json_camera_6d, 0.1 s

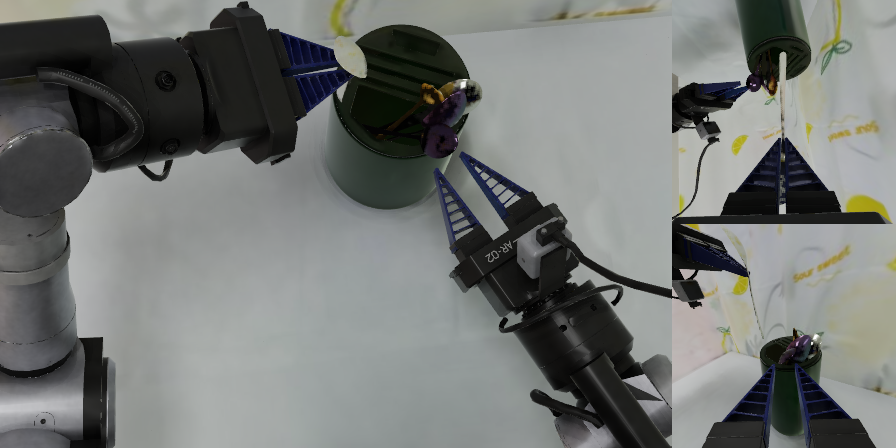R 117 -55 820, -55 -82 15, 83 -53 17, 30. L 8 -132 697, 77 -23 60, -31 -95 4, 8. Camera 1018, 0 -20 -98
{"right": {"position": [0.117, -0.055, 0.820], "rotation": [0.057, -0.220, -0.974, 0.834, -0.526, 0.167], "gripper": 0.030}, "left": {"position": [0.008, -0.132, 0.697], "rotation": [-0.557, 0.216, 0.802, -0.312, -0.949, 0.039], "gripper": 0.008}}

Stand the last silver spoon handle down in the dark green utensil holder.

{"right": {"position": [0.179, -0.051, 0.826], "rotation": [0.064, -0.206, -0.976, 0.804, -0.569, 0.173], "gripper": 0.030}, "left": {"position": [0.009, -0.131, 0.697], "rotation": [-0.555, 0.216, 0.803, -0.310, -0.950, 0.041], "gripper": 0.000}}
